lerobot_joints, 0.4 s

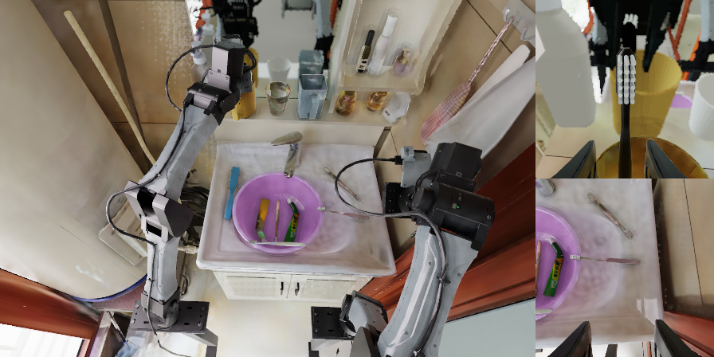R joints -22 61 91 -85 -11 -18, 209 -300 342, 59 -4 -81, -3 -100 3, 39. L joints -24 120 138 -40 -26 -11, 556 90 414, 94 7 -33, 8 -100 2, 32. Camera -121 -35 873, 57 3 -82, 4 -100 -1
{"right_j1.pos": -22.1, "right_j2.pos": 61.5, "right_j3.pos": 91.4, "right_j4.pos": -85.0, "right_j5.pos": -10.8, "right_j6.pos": -17.6, "right_grip.pos": 40, "left_j1.pos": -23.6, "left_j2.pos": 119.8, "left_j3.pos": 138.4, "left_j4.pos": -40.0, "left_j5.pos": -25.9, "left_j6.pos": -11.2, "left_grip.pos": 32}

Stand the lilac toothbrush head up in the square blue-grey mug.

{"right_j1.pos": -15.7, "right_j2.pos": 67.5, "right_j3.pos": 89.0, "right_j4.pos": -83.4, "right_j5.pos": -8.5, "right_j6.pos": -28.1, "right_grip.pos": 39, "left_j1.pos": -26.9, "left_j2.pos": 106.7, "left_j3.pos": 128.2, "left_j4.pos": -44.2, "left_j5.pos": -28.7, "left_j6.pos": -13.1, "left_grip.pos": 33}
